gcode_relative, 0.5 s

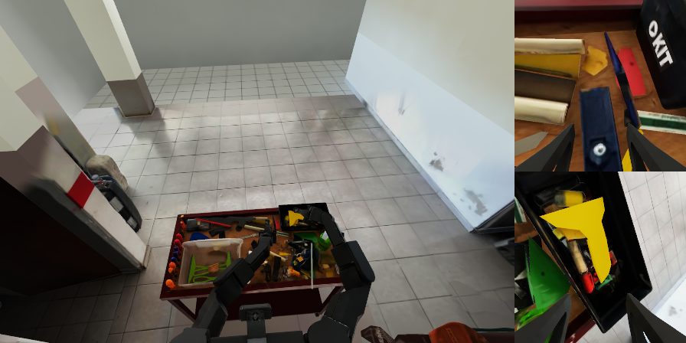R 620 -320 186, 53 -1 -85, 77 -40 49, 52. L 615 -100 26, 68 -21 -70, -19 -98 11, 49. Camera -45 -11 1264, 70 -3 -72, -6 -100 -2

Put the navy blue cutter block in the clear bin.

T1 G91 G1 X0.0 Y0.0 Z0.0 A0.0 B0.0 C0.0 S52.7
T2 G91 G1 X2.0 Y0.3 Z0.2 A0.3 B-0.4 C0.5 S48.1
